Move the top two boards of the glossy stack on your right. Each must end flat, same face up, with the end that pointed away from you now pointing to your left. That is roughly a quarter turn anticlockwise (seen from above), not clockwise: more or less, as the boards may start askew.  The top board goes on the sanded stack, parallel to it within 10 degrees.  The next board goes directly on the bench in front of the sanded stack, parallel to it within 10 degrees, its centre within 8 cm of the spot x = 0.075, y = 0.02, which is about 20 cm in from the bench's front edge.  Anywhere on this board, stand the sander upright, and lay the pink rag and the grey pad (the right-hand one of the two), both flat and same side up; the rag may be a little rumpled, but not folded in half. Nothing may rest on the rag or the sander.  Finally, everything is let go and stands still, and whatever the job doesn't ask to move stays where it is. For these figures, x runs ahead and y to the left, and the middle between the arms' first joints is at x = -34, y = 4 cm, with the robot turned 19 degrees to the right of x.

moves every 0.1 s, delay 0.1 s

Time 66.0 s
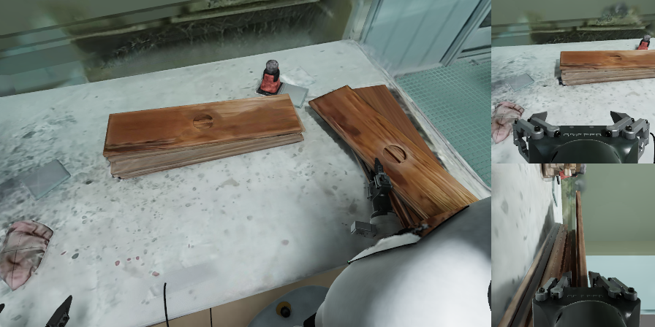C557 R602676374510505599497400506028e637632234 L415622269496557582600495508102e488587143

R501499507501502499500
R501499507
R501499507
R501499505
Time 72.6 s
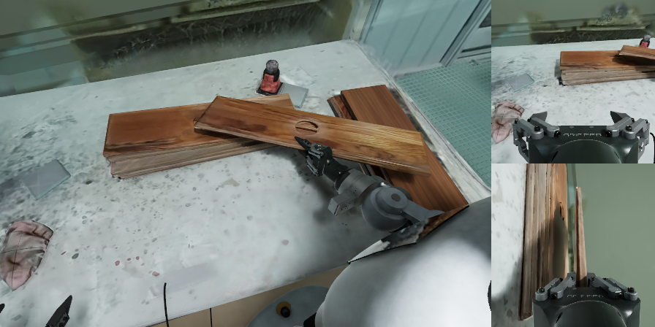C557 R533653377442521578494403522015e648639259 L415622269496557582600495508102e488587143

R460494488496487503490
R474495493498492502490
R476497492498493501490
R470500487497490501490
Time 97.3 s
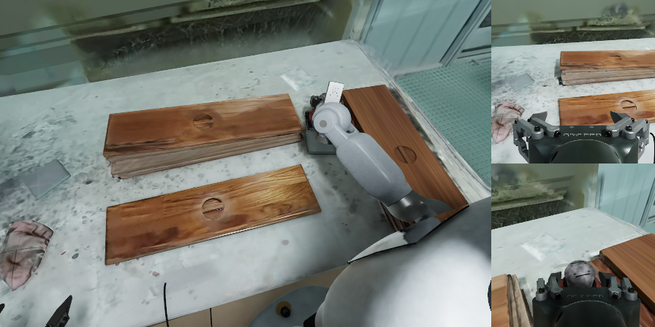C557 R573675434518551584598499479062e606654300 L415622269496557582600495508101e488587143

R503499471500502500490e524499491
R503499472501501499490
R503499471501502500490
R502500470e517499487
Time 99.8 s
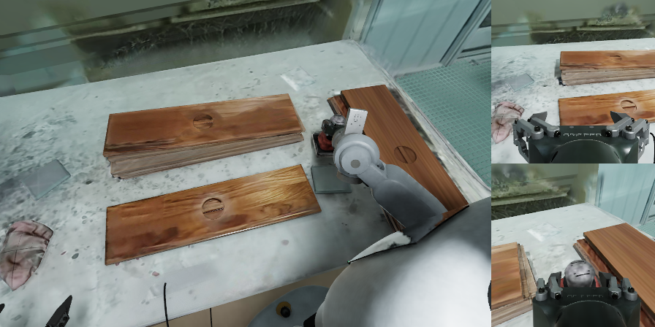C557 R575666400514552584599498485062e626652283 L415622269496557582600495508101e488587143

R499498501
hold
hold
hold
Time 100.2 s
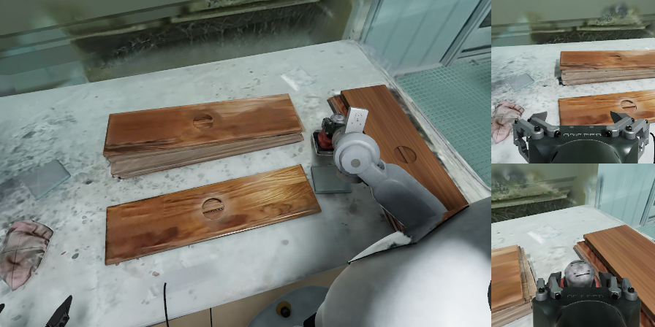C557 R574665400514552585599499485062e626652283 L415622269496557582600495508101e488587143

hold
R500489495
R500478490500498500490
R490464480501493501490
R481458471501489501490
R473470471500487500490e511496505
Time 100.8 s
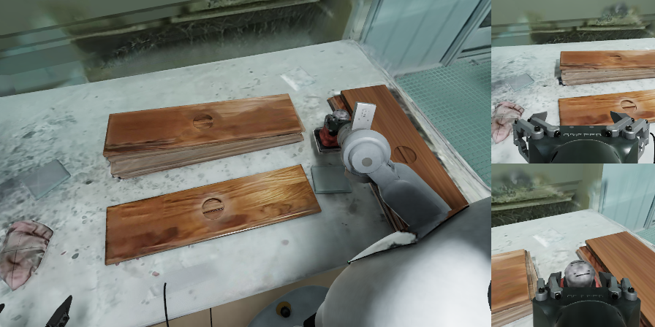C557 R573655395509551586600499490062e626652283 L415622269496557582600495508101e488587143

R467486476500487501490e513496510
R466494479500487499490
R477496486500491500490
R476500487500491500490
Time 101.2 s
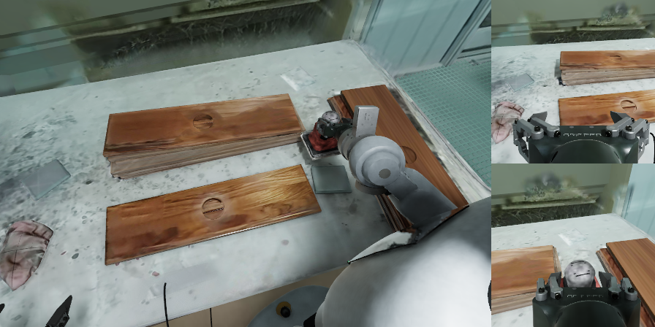C557 R561649387494551586600499507062e630651285 L415622269496557582600495508101e488587143

R472504485500490499490e510496512
R464506481499487500490e510495515
R474504487499491500490
R477505489500492500490
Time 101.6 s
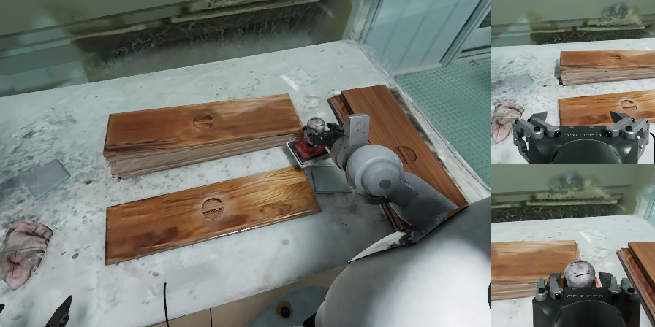C557 R549650381482551584598499521062e632650288 L415622269496557582600495508101e488587143

R471507487500490499490
R465511483499488499490
R476509488499491499490e506495518
R477509490500492499490e507494521
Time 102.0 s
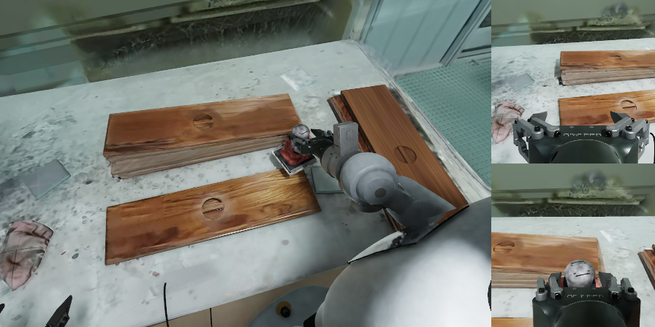C557 R538652376471551581594500534062e633649291 L415622269496557582600495508101e488587143

R473510489501491499490
R465512484500489500490
R476511487499492499490
R478509490500492499490e501495522
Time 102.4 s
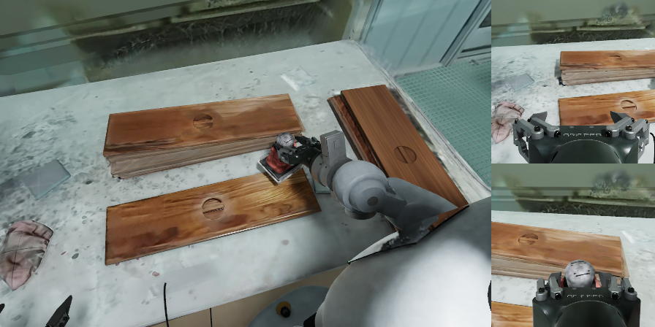C557 R527655372461551577589499545062e634648298 L415622269496557582600495508101e488587143

R472509488500491499490e500493528
R466512484499488500490
R476509489499492500490
R478509490500493499490
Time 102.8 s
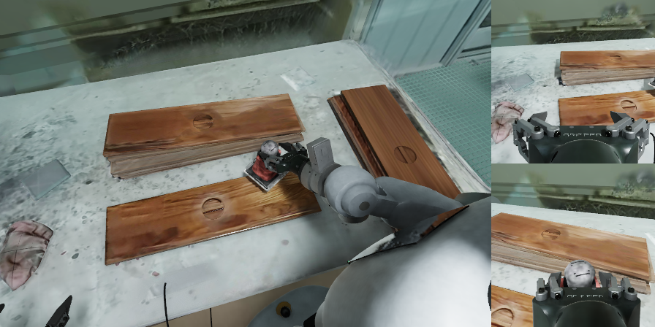C557 R515658367451551571582500557062e633646306 L415622269496557582600495508101e488587143

R472509487500491499490e492494525
R465511482499489500490e491492530
R476508488500492500490
R478507490501493499490
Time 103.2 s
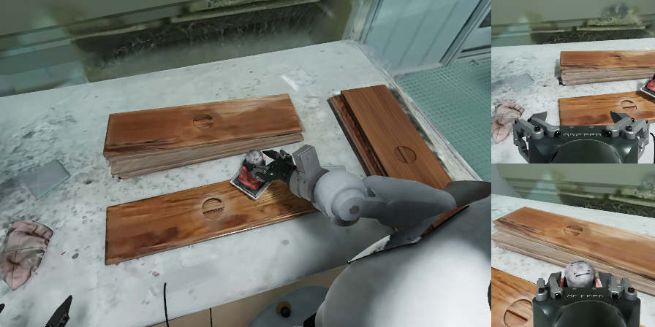C557 R504661362443551564575499567062e630644314 L415622269496557582600495508101e488587143

R472508486500491499490e488494522
R466508482499489500490e485492527
R476505487500492500490
R478505489500493500490
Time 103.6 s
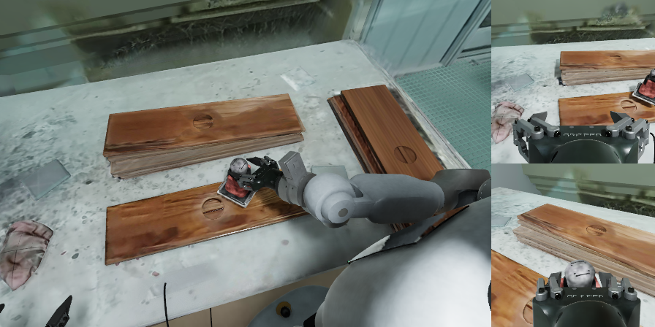C557 R493663356435551557566499575062e626642322 L415622269496557582600495508101e488587143

R472505484500491500490e483493520
R465504479499490500490e479491524
R476502487500493500490
R479503488500494501490
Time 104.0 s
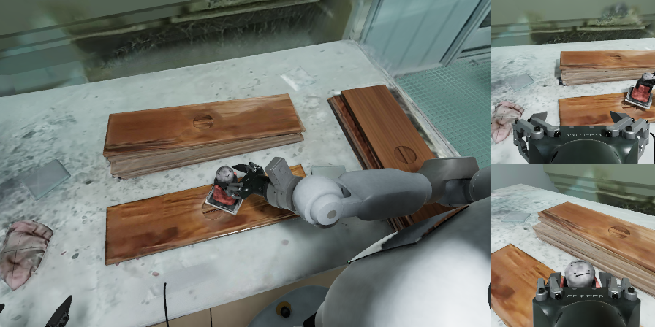C557 R483665350429551549556499583062e620640328 L415622269496557582600495508101e488587143

R479505487500494500490
R478505486499494500490e484491518
R482503489499495500490e486488521
R486502493501496500490
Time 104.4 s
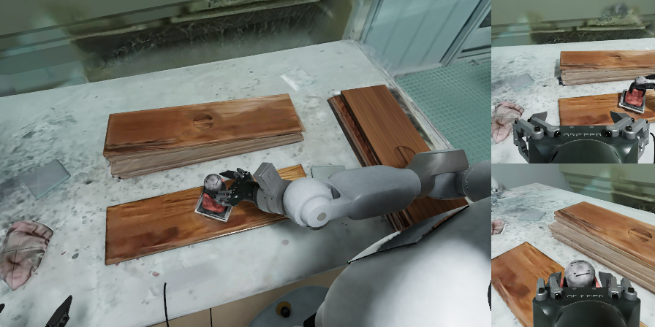C557 R475666345425551542549499587062e616638332 L415622269496557582600495508101e488587143

R493501497
R496504497
R498507499e497492510
R498508500e497490512
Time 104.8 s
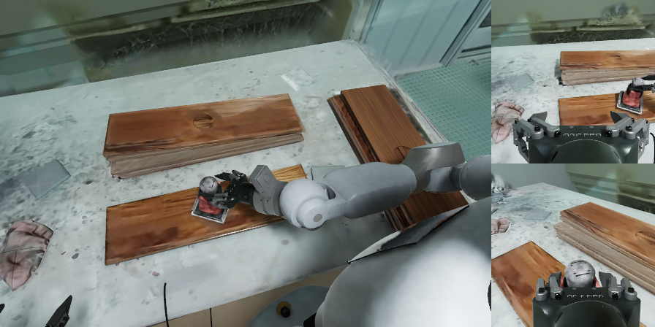C557 R473667344424551541547498588062e613636336 L415622269496557582600495508101e488587143

R499508501
R500507502
R500506501
R500506501
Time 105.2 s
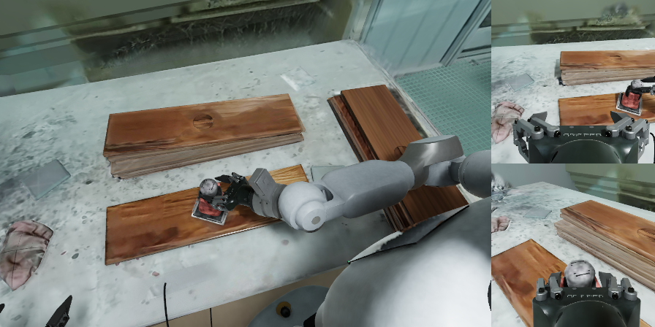C557 R472670344424551541546498589062e613634338 L415622269496557582600495508101e488587143

R500506501e499495506
R500505500e499495506
R500503501
R500503501
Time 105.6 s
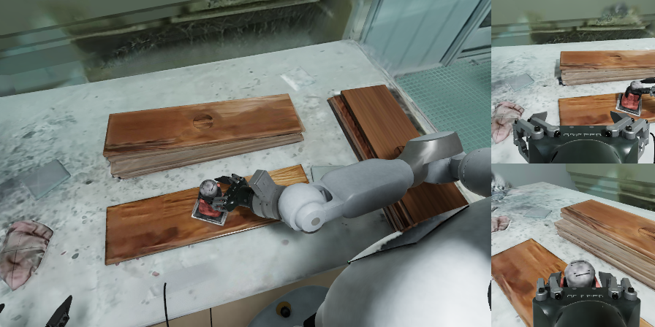C557 R472671344424551541546498589062e612633340 L415622269496557582600495508101e488587143

R500503501
R500503501
R500503501
R500502500
R500502500
R501502500
R501502500
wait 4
R500501500499500500529
R500501500500500500529
R501501500500500500525
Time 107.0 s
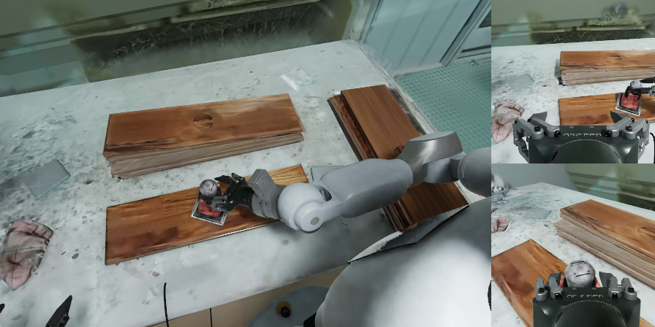C557 R472671344424550541547499588072e612633340 L415622269496557582600495508101e488587143

R501503498500499499509
R501503498
R501502499
hold
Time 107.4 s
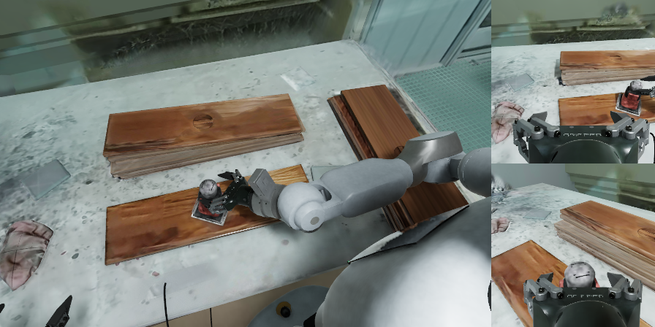C557 R472671344424550541547499588089e612633340 L415622269496557582600495508101e488587143

hold
R502499498
R504497497
R511490493
R516485489
R524477484
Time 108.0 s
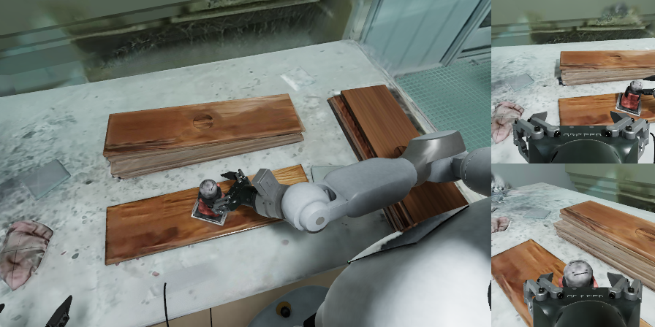C557 R475669343424551541547498588089e615632340 L415622269496557582600495508101e488587143

R529471481
R532468497498498497500
R533468514497496494500e527465524
R527467530500497494500e524456530
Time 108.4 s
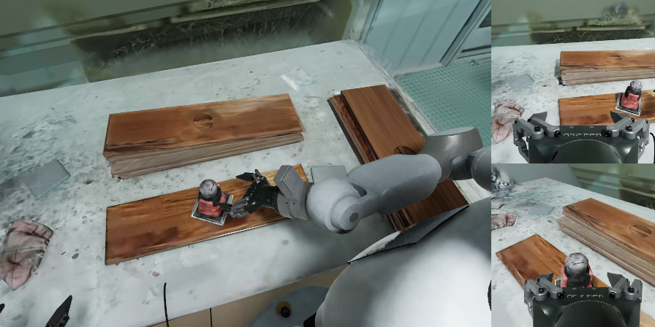C557 R487660338426556537544499590089e622628342 L415622269496557582600495508101e488587143

R519473527501497495500
R513480521500498496500
R511485517500499497500e511469516
R508488514500499498500e509467517
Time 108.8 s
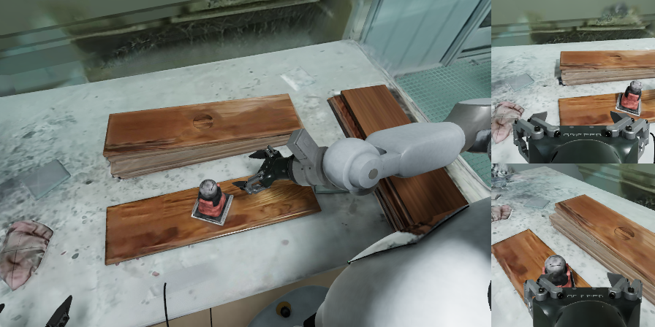C557 R495652348429562534541497591089e630615350 L415622269496557582600495508101e488587143

R508491512
R506493509500499498500
R505495506e504477510
R503493507501499499500e502474511
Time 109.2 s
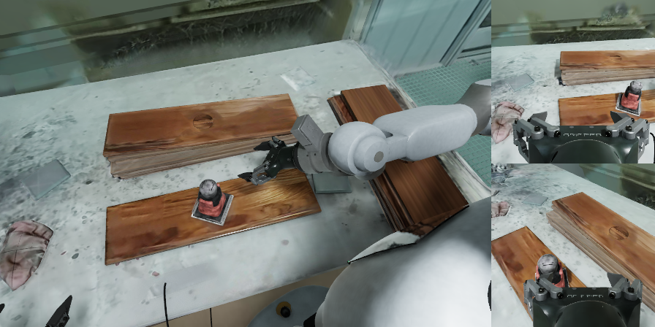C557 R498649351431564532539497592089e633605354 L415622269496557582600495508101e488587143

R504496506
R503496504
R503497503499499499500e502481506
R503496503e501477508
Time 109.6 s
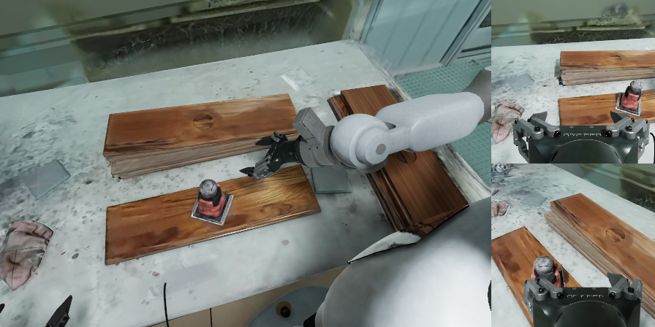C557 R499648353431565531538496592089e634599357 L415622269496557582600495508101e488587143

R502496505
R501499502
hold
hold
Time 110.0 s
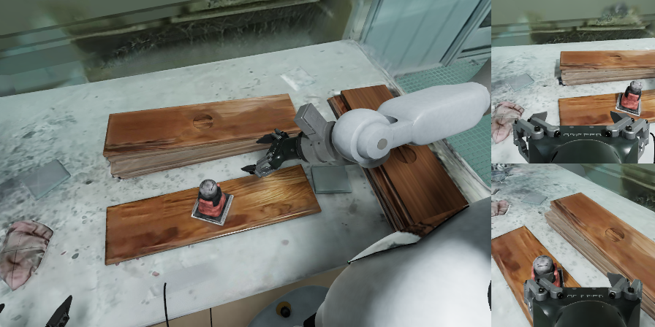C557 R500647354431566531538496593089e635594358 L415622269496557582600495508101e488587143

hold
R502501502e501500499
R506504505498502500500e507502496
R512509511497504500500e514505492
R519515516495506500500e522508486
R528520523494509499500e530508481
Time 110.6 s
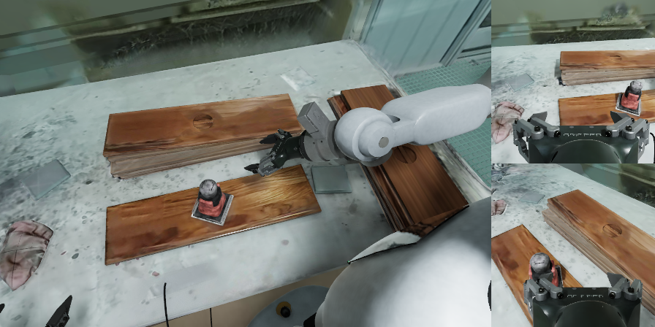C557 R505650357432567531541500591089e640595355 L415622269496557582600495508101e488587143

R537525527493510499500e535506476
R546529530493511498500e541502471
R558534533493513496500e544497467
R567535533494513495500e545489464
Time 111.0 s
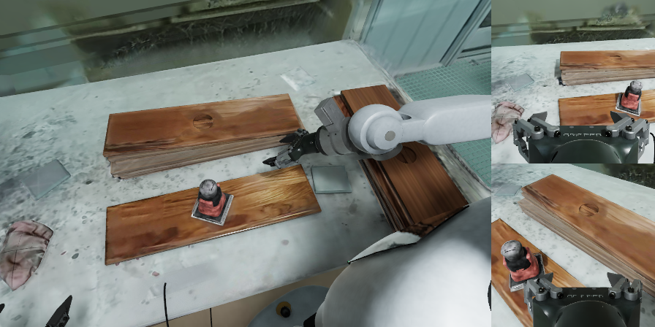C557 R519660366438571533552507585089e653595346 L415622269496557582600495508101e488587143

R578536533495512494500e546480462
R587535531496511492500e543470462
R594531529497510489500e538460465
R597525526499508487500e530451470
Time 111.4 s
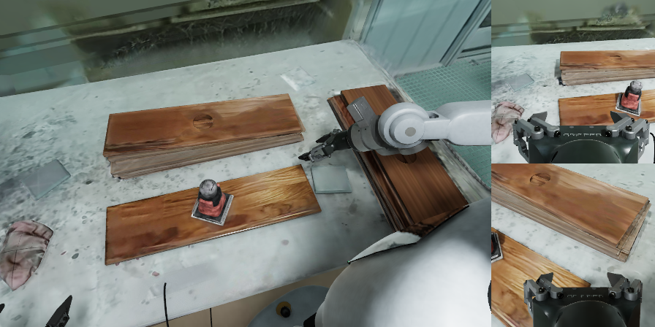C557 R550673377450579536565507575089e670586332 L415622269496557582600495508101e488587143

R597517523500505486500e522442475
R594510518500501484500e513436482
R587502516500498483500e503433490
R574496513500494483500e490431502
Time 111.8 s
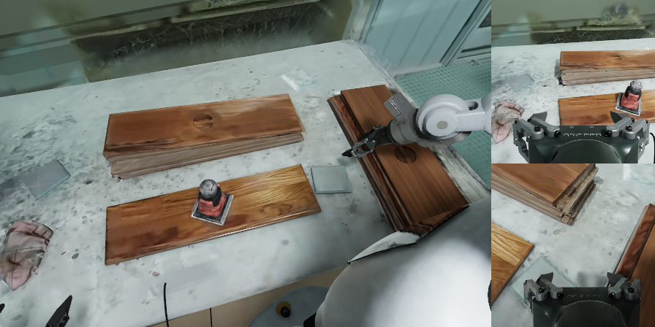C557 R588679385467587537569495572089e677564323 L415622269496557582600495508101e488587143

R559493510499490482500e479433512
R544492507497488482500e469439519
R527492505496485484500e460446526
R513495501495482485500e453454531
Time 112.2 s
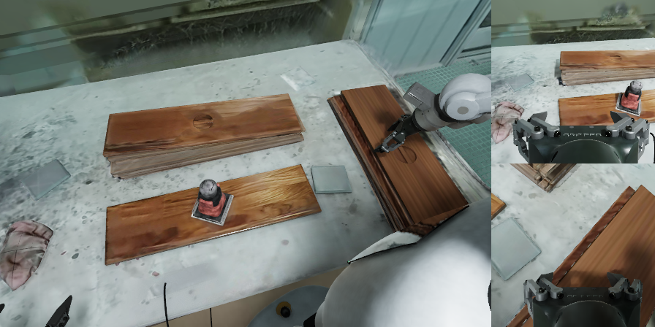C557 R609675388483594531555483582089e669538327 L415622269496557582600495508101e488587143

R500500497493480486500e448464534
R488506491491480488500e445475536
R480511486491480490500e445485535
R476515480490481491500e446493533
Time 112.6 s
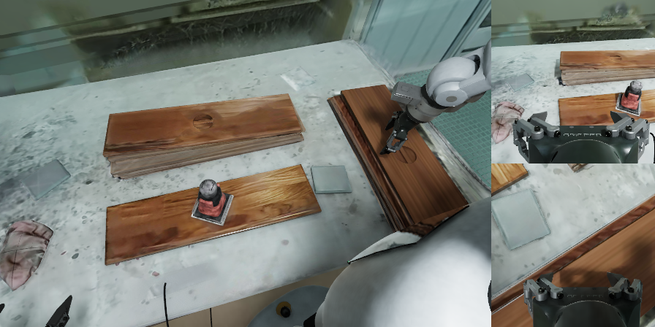C557 R608676386494598517528485595089e649525340 L415622269496557582600495508101e488587143

R474517476490482492500e449499530
R475517475490484494500e454504526
R477517474491486495500e461507521
R481515478492489496500e468508517
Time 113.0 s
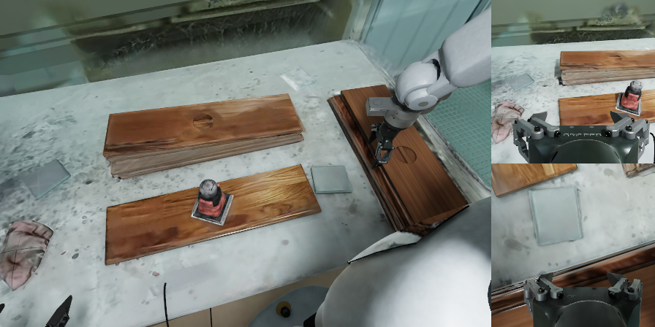C557 R598682376501600502504498600089e630523351 L415622269496557582600495508101e488587143

R485511482494492498500e477507512
R492507490497495499500e487504507
R496503496e494502503
R498501499
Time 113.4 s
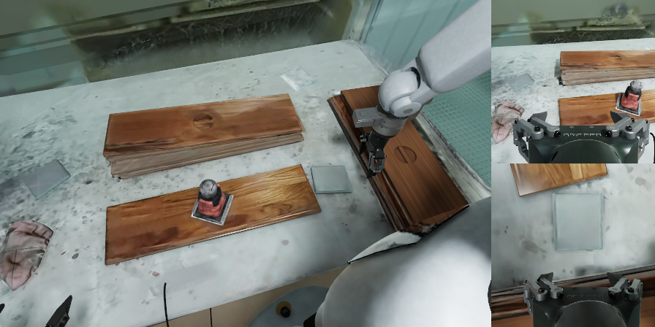C557 R593686370504600495494505600089e622526355 L415622269496557582600495508101e488587143

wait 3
L498500501e500501500
L494499505503498499500e498505502
L487498510506496499500e496511504
L479499514509494498500e494517506
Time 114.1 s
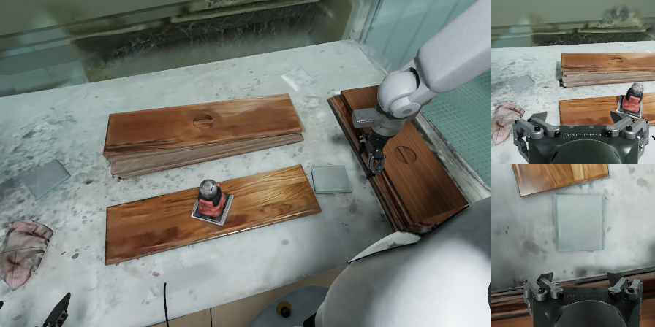C557 R593686370504600495494505600089e621526355 L413622271495555584599494510101e487589144

L473498519512492497500e491521509
L466499522514490496500e489525511
L461501525515489495500e486528515
L456504527516487494500e483531518
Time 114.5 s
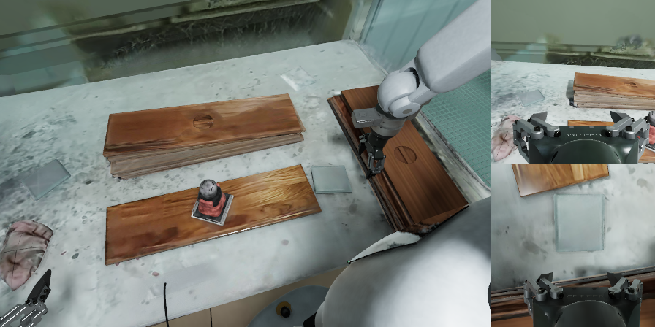C557 R593686370504600495493505600089e621526355 L401620279486539591597487520101e484598148

L452507528516485492500e481532521
L449512529515484490500e478532525
L447518531514483488500e475531529
L447526532512483486500e473529532
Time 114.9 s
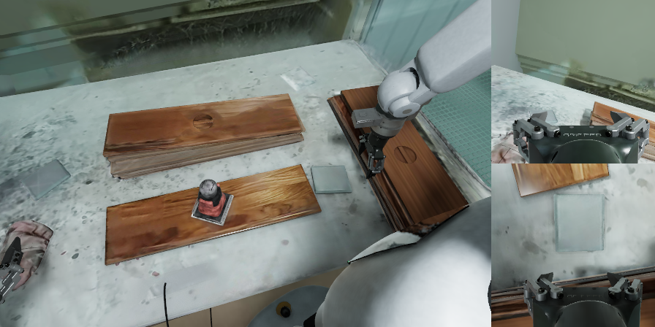C557 R593686370504600495493505600089e621526355 L381623291469521593588469536101e476610157

L448533533510482485500e472526535
L449540534507482484500e470523538
L455547534504482483500e469519540
L459552532501482482500e469514541
